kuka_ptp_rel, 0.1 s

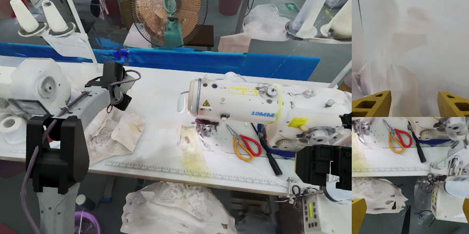R joints -13 76 98 -83 -6 -11, 274 -276 322, 50 -1 -87, -1 -100 1, 94. L joints 3 141 116 -30 -11 26, 608 296 54, 56 24 -79, -21 -89 -41, 45. Camera 94 -8 670, 59 7 -80, 13 -99 0

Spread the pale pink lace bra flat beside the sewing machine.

L: PTP_REL {A1 0.92, A2 0.44, A3 1.78, A4 -1.19, A5 1.22, A6 0.53}
L: GRIP(34.4)
